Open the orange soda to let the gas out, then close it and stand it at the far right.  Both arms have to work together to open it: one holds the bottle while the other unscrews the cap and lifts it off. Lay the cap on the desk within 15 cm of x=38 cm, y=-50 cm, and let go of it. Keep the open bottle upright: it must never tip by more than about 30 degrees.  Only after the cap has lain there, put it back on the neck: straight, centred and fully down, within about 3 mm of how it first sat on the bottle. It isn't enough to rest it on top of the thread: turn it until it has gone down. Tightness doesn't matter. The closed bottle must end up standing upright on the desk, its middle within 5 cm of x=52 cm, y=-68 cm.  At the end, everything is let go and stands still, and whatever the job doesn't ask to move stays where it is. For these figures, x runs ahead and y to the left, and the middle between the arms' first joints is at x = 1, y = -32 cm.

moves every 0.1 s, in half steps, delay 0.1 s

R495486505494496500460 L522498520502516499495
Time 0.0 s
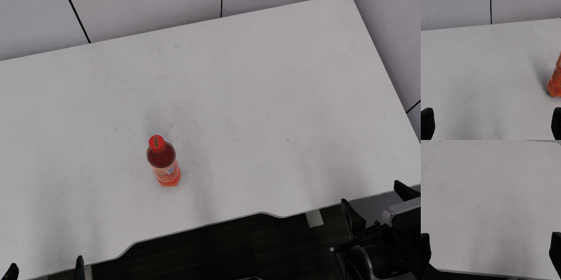C568 R576678295474551582594496533100 L434669262488548587599503512100

R489474510489492501460 L542498539502532499495
R481462516485490500467 L560496555505544497500
R481458520485490500486 L572494559506548493500
R478460523484490500495 L576492559509548490500
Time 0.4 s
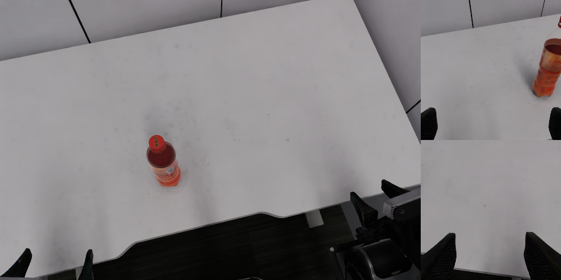C568 R573673296469557577593499538052 L441670268505547588600503493095

R475462525484488500500 L578492559511546488500
R485474519488494499500 L556494541509532490500
R484478521490494498500 L556496541509528488500
R480478524488494497500 L561498544508530485500
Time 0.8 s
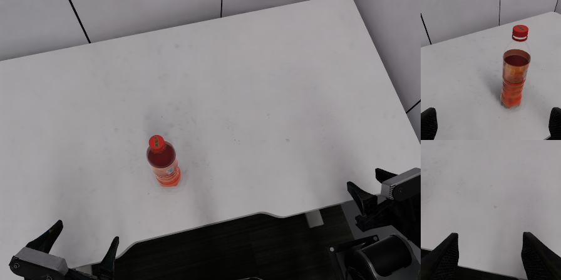C568 R570669299465561571590502543052 L450669275525542587596501473095

R480480522490494498500 L556500541507526487500
R480480522490496498500 L552512546505522489500
R480482524490496498500 L551526552503518488500
R475480525490494498500 L554536557501516488500
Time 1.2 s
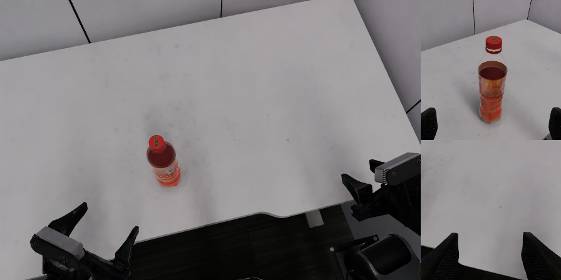C568 R566666302463566566589504546052 L459671282539538584591496459095

R471482524490492498500 L537552549497508495500
R468484521488492497500 L520566542491500502500
R468486521488492497500 L510578535488496507500
R478490515492496498500 L504554524492496506500
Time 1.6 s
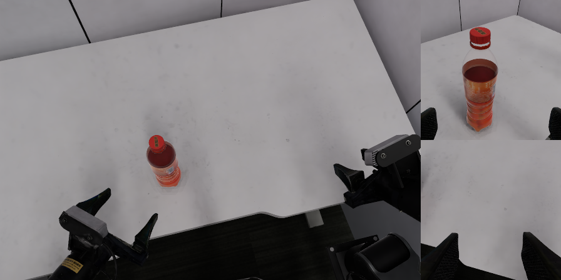C568 R562663306461570560587505550052 L465680289544540580589495454095

R481490518495498497500 L492556516491492512500
R474490520493496496500 L482566514487488517500
R471490524493496496500 L479574511485488519500
R467492525491494496500 L465570518488480524500
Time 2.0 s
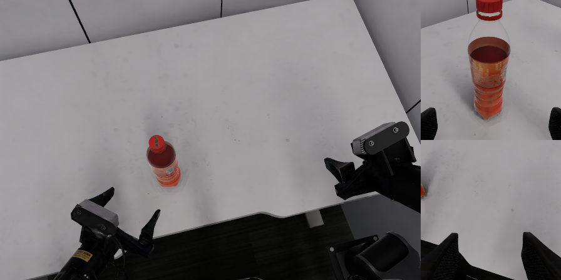C568 R557662309460573555585507552052 L464692292536549579591500459095

R463492526491494496500 L450564525494474525500
R468494521493494496500 L451548523497476522500
R464496520491494496500 L447542530503476521500
R459498523491494496500 L446540540510476525500
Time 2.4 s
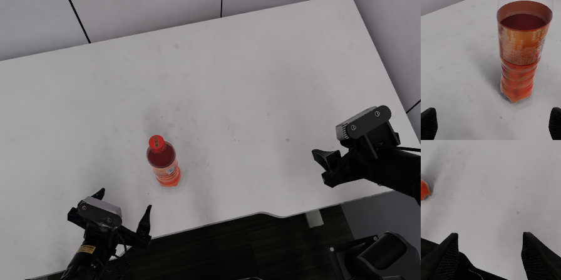C568 R552661312460576551583507555052 L457700296520555581595510470095

R466498518493496496500 L461528533510482519500
R463500517493496496500 L495520534521496505500
R458500520493496496500 L526522536528510497500
R453502521491494494500 L552518524525520482500
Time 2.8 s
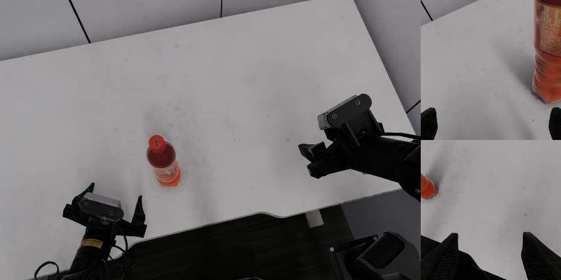C568 R546661314460579546582508557052 L451706301508551586595522478095

R458504520493496494500 L564510508517524473500
R465504516495496495500 L558504498509522473500
R479502511 L538504497505514481500
R481502512497498495500 L528506495500510485500
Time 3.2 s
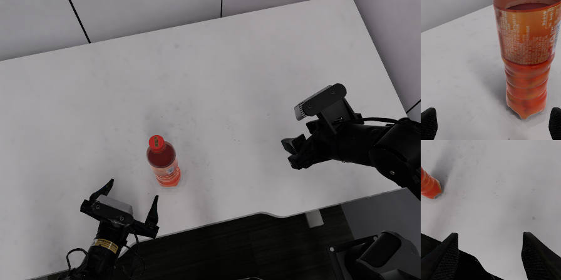C568 R539663317462583540580509559052 L461709303525542587594513467095

R483500510 L525506492498508485500
R483500510 L521508489497508487500
R485502509499500498500 L519508490497508489500
R485502509 L517506492499506489500
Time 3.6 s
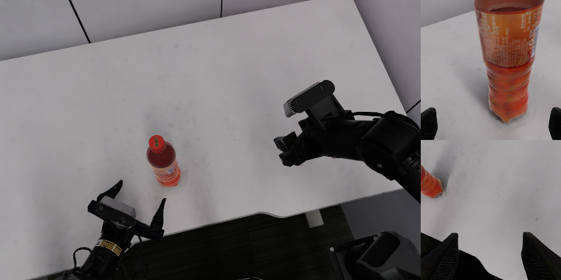C568 R536664318462584538580508560052 L465710302532541586592507463095

R485500509499498498500 L517506492499506489500
R485500509 L517506492499506489500
R488500507 L515506491498506491500
R492500506 L508504494498502493500
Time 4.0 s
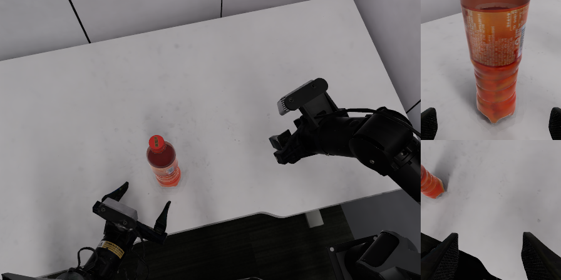C568 R535664318463585537579508560052 L467710301536539584591503460095

R495498505 L503504497
R497498505
R497498505 L499504498
R497498505
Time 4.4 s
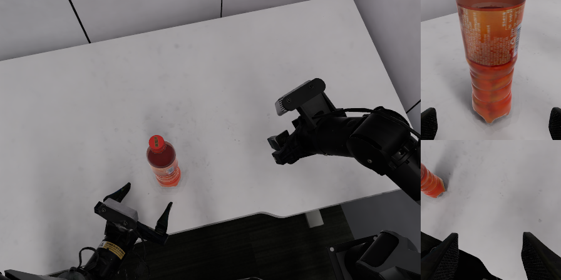C568 R534664318463585537579509561052 L468710301537539584591501459095

R497498505
R499498506
R498498508
R498498508
R497498505
R497498505
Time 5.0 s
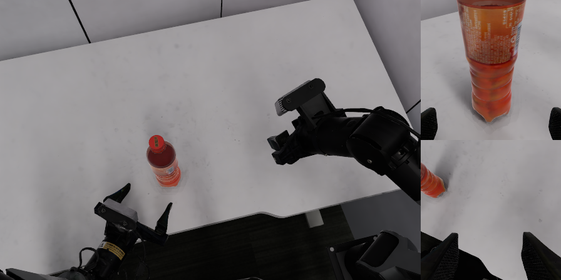C568 R534664318463585537579509561052 L468711300537539584591500459095

R497498505
R499498506
R499498506 L512506528
R498498508 L523514555502500500500
R497498505 L529514571
R497498505 L522508559507500498500
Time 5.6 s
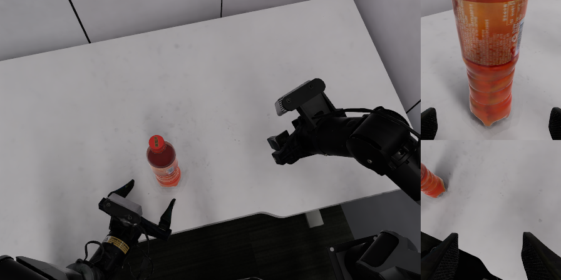C568 R534664318463585537579509561052 L470713304537540583591500459095

R497498505 L520504551507500498500
R498498508 L517504548
R499498506 L517502546
R497496505 L515502539
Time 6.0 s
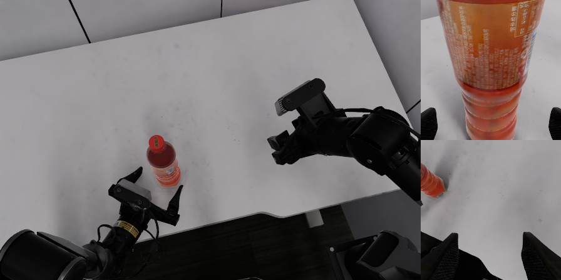C568 R534664318463585537579509561052 L473715312537539584591500459095

R497498505 L512502532
R497498505 L510504527
R498498508 L509504523
R498498508 L507504522
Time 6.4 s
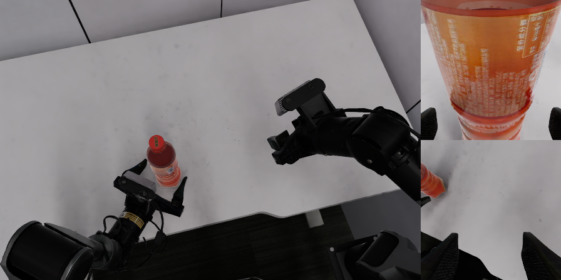C568 R534664318463585537579509561052 L475716317538537585591500459095

R499498506 L507504522502500500500
R497498505 L507504522
R497498505 L506500518
R497498505 L503496513
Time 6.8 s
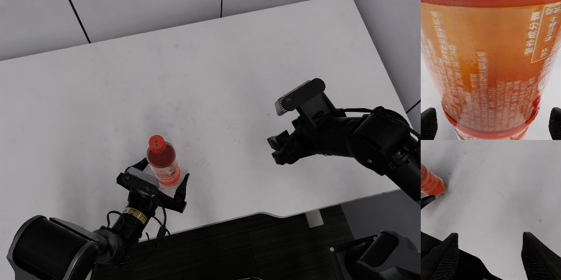C568 R534664318463585537579509561052 L476717319538538585591500459095

R499498506 L501496511
R499498506 L500496508
R499498506 L500494508
R497498505 L500494508
R497498505 L500494508
R499498506 L500494508
R498498508 L500494508
R498498508 L500494508
R497498505 L500496506
R497498505 L499498504
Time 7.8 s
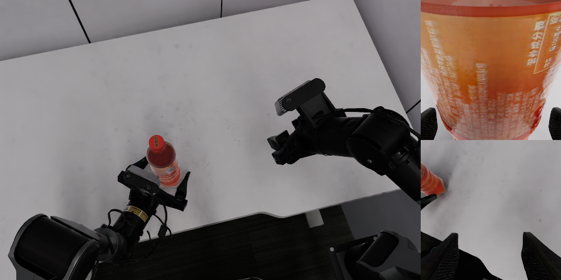C568 R534664318463585537579509561052 L477717320538537585591500459095

R497498505
R499498506
R499498506
R499498506
R499498506 L500500500500502500460
R499498506 L502500500500502500460
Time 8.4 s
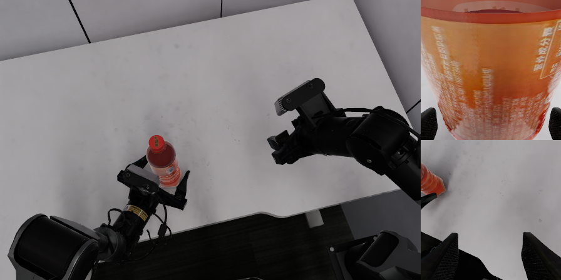C568 R534664318463585537579508561052 L477717320537537585592500460088

R497498503 L502500500500500500460
R497498503 L502500500500500500460
R499498504 L500500500500500500460
R499498504 L500500500500500500460
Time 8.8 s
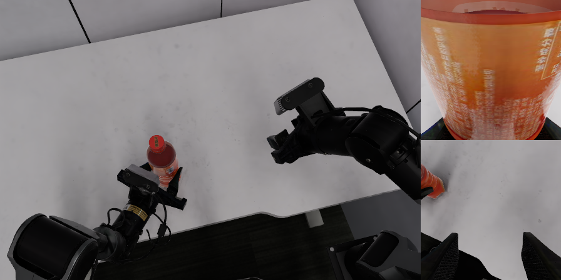C568 R534664319463585537579508561052 L477717320538537585591500459057

R499498504 L500500500500500500460
R498498501
R500498502
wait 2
L507470504503504505490
L515442508506510510490
L519416513509514513490
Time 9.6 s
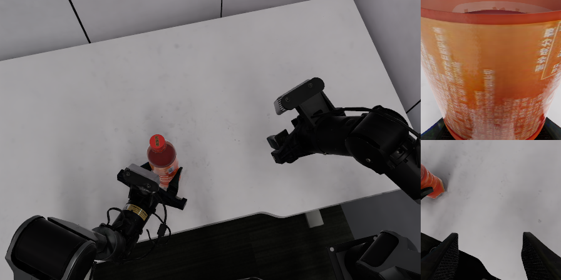C568 R534664319463585537579508561052 L477717320538539584591501458057

L518418517515512506490
L541430535522512503490
L560448548524512504490
L567454552524512504490
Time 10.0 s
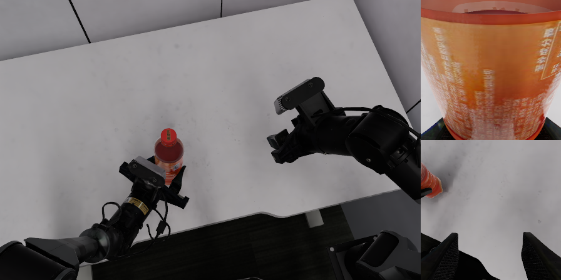C568 R534664319463585537579508561052 L480712322541543581587508452057

L575460554524512504490
L576462557524512504490
L573462554522512503490
L575460554522512503490
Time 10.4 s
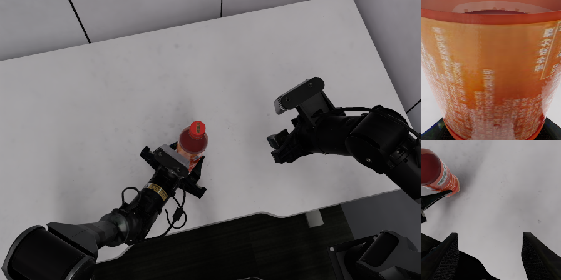C568 R534664319463585537579508561052 L491712329545541579581518444057

L579458555524512504490
L574458552522512503490
L575456552522512502490
L579454555522512502490
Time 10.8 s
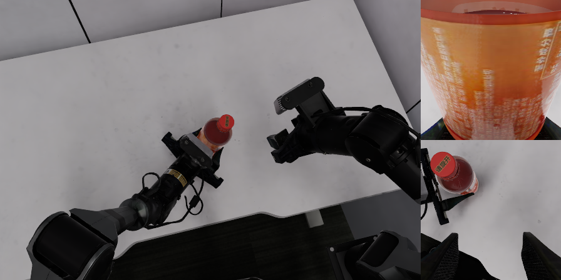C568 R534664319463585537579508561052 L502713336549541577575526439057

L577454553522512502490
R484504514495500495500 L555464537519508499490
R470508529492498490500 L531474522516504494490
R466514535489498487500 L517490515515500491490
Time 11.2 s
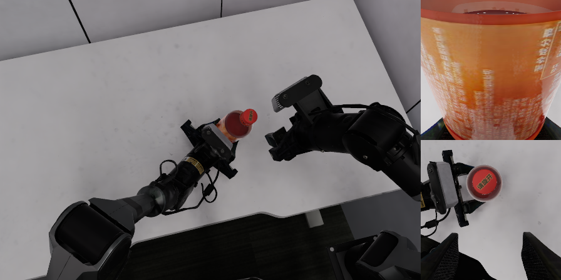C568 R532664321463585537579508561052 L511716341551541575569533435057

R475516527489498487500 L513496514515500489490
R481516518490498489500 L512504511513500489490
R489512512492498492500 L509512506508500492490
R489512510494498492500 L506512501503500495490
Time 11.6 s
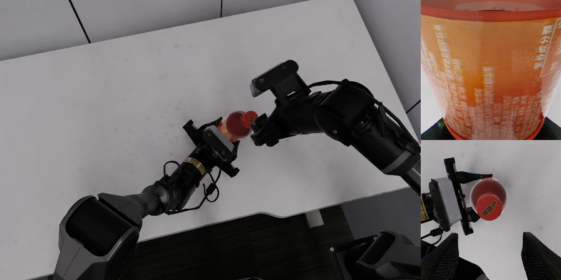C568 R526666326468589533579506561052 L512716343553534578570535438057

R491512510493498494500 L504512499
R492512508493498494500 L502514499
R494510507493498494500 L503514497
R497510505493500494500 L501514496
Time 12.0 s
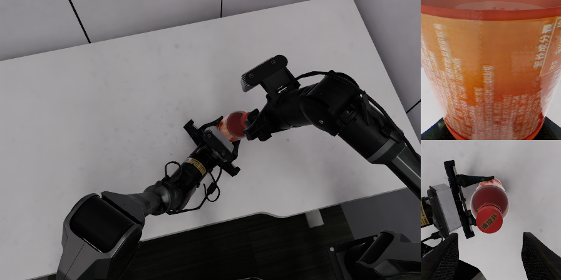C568 R524668329470591530579505561052 L513716344553531579570535438057

R497510505493500494500 L501512496
R497510503493500494500 L501512496
R500506500495500497500 L501514496
R505504497 L501512496
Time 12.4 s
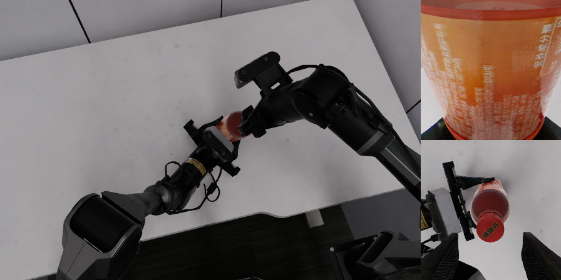C568 R522669330472592529579505561052 L513716344553531579570535438057

R505504495 L501512496
R505502495 L501514496
R505502495 L501512496
R505502495 L501512496
R507502496 L501512496
R505502495 L501512496
R505502497 L501514496
R503502497 L501512496
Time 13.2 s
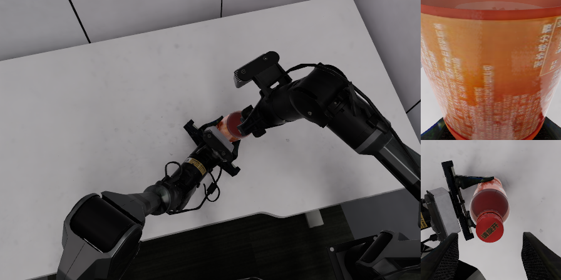C568 R522669330473592528579505561052 L513716344553531579571535438057

R503502497 L501512496
R503502497 L501512496
R503502497 L501512496
R500516500497498497500 L501510496
R498528501497498495500 L501508496
R493534502497498495500 L501506496
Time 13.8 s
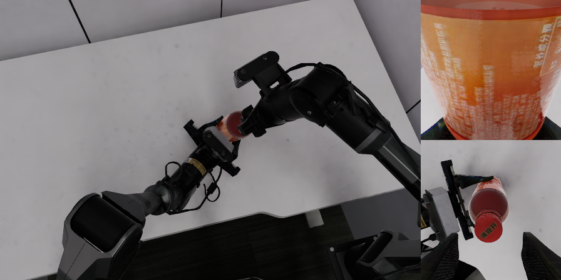C568 R523670330473592528579504561052 L513716344553531579571535438057

R493536504497498495500 L501506496
R491530504 L501504496
R493526502499498496500 L501504496
R494524500 L501504496
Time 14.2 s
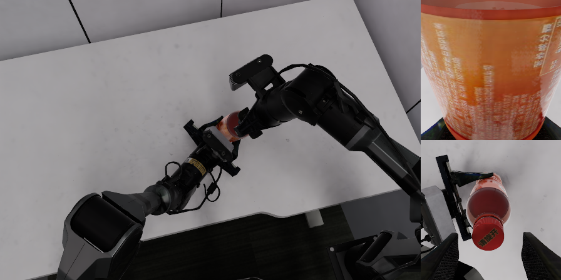C568 R522674331475593526579504561052 L513716344553531579571535438057

R495524503 L501502496
R495524503499498496500 L501502496
R495520503
R498514501 L501502496
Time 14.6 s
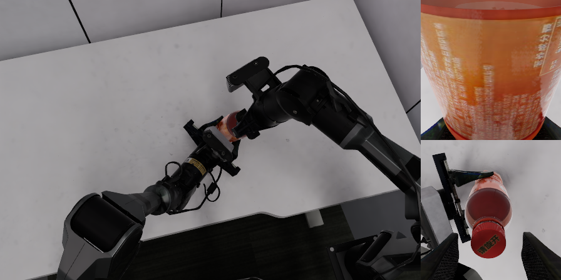C568 R521678331477594524579504561052 L513716344553531579571535438057

R498508500 L501502496
R498506500 L501502496
R498504500 L501502496
R498504500 L501502496
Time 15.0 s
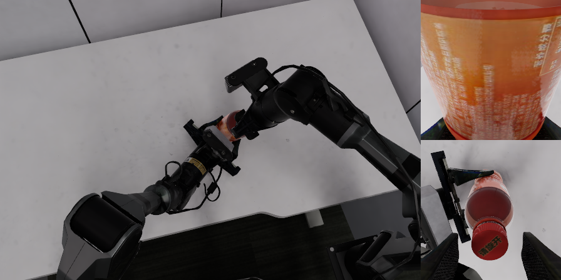C568 R521678331477594524579503562052 L513716344553532579571534438057

R500504500 L501502496
R500504500 L501502496
R500504500 L501502496
R500504500
R498504500 L501502496
R498506500
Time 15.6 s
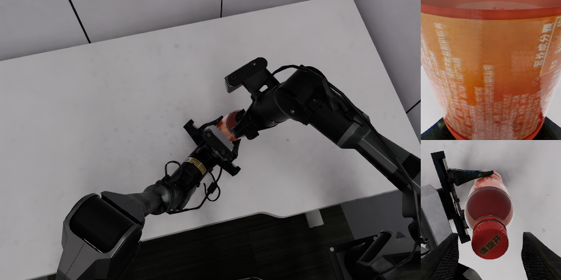C568 R521678332477594524579503562052 L513716344553532578571533438057

R500504500
hold
R500504498500500500460
R500504498500500500460
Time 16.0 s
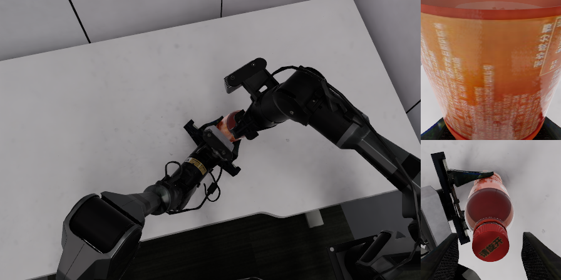C568 R521678332477594525578503562044 L513716344553532578571534438057

R500502498502500500463
R500502500502500500472
R500502500500500500472
R500502500500500500472
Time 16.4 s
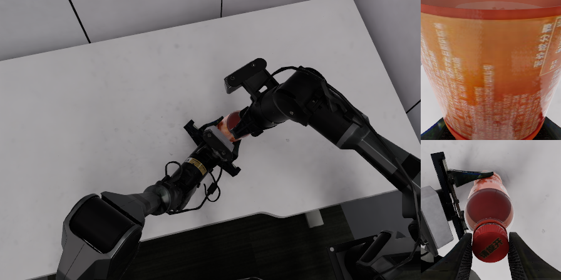C568 R521678332477594525578503562029 L513716344553532578571534438057

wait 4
R500502498511458488490
R500502500523414475490
R500502498534380465490
R500500498537366462490
R502500499537364460490
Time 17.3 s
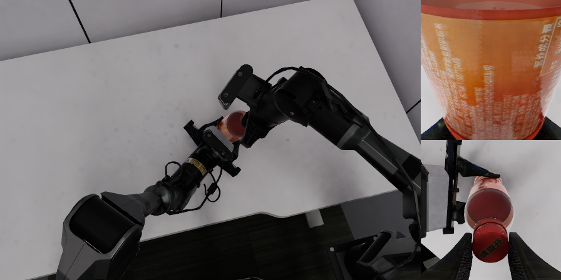C568 R521678331477594525544487589029 L513716343553532578571533438057

R502500499535366459490
R502500499535368461490
R502498499535368461490
R500498498523412475490
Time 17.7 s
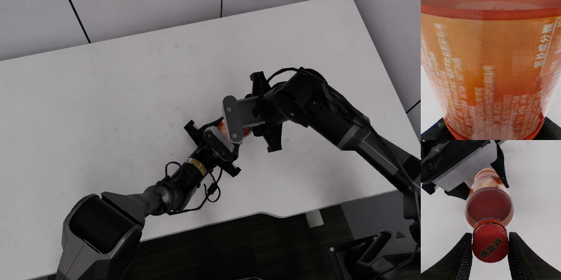C568 R521678331477594525466468589029 L513716343553532578571534438057

R500498500512454486490
R506478493505486497490
R512456486
R509460488
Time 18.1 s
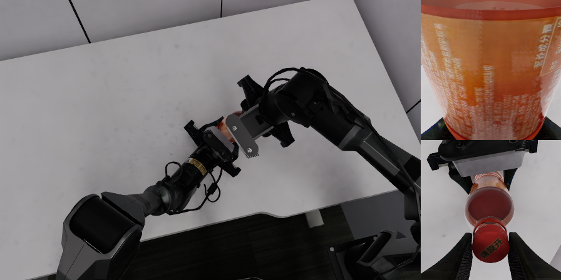C568 R521677331477594525440466573029 L513716343553532578571534438057

R509466490
R506478493
R503484495
R503484495
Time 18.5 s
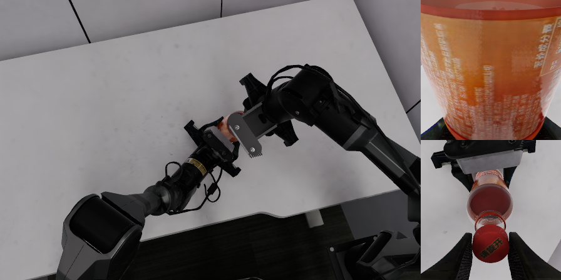C568 R522675331477594525440466572029 L513716343553532578571534438057

R503484495
R503484495
R503484495
R503488497
R503492497
R500496498
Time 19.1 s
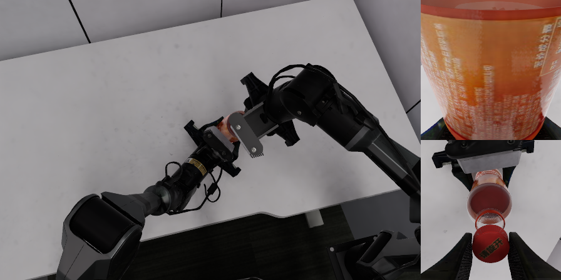C568 R522673330477594526440466572029 L513716343553532578571534438057

R502496499
R502496499
R500496498
R500496498
R502496499
R502496499
R502496499
R502496499
R502496499
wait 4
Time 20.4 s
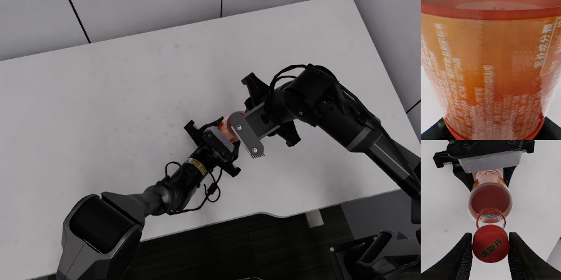C568 R523673330477594526440466572029 L513716343553532578571534438057

hold
R519498523499512506490
R540496545495526511490
R539496543495524511490
R542510539494524509490
R548524539493526504490
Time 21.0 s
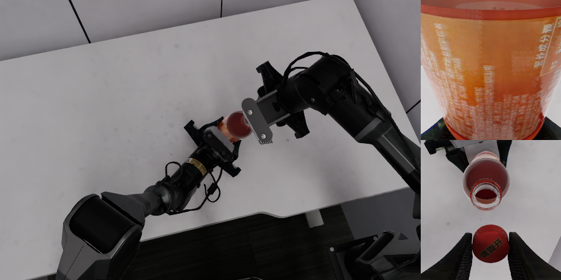C568 R529672335477594526449466579029 L513716343553532578571534438057

R550532538493526504490
R553550528490524499490
R553562520489520495490
R554568516489520493490
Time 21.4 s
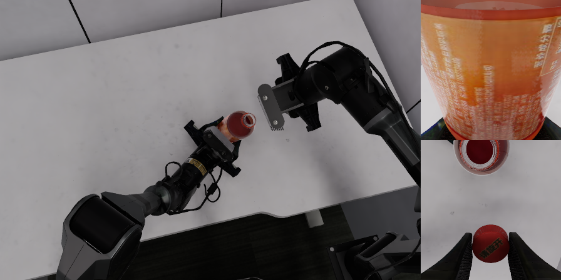C568 R539678341482595525460469586029 L513716343553532578571534438057

R557572512489520493490
R562576509488520491490
R562576509488520491490
R551582511486516490490
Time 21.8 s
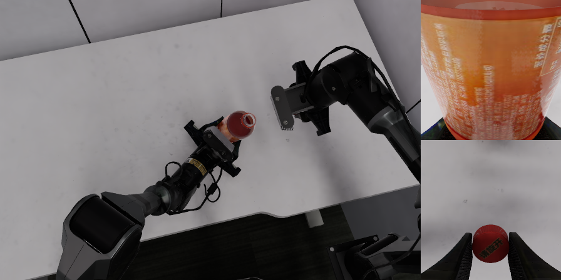C568 R547686342487597522467475591029 L513716343553532578571534438057

R540592512486514490490
R532596510484510490490
R522600510484508492490
R514602510484506492490
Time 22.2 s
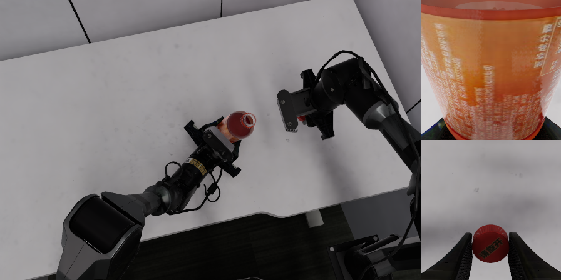C568 R553698343493599515472483594029 L513716343553532578571534438057

R510602509484504492490
R509602504483504494490
R510602501483504494490
R511596497485502494490
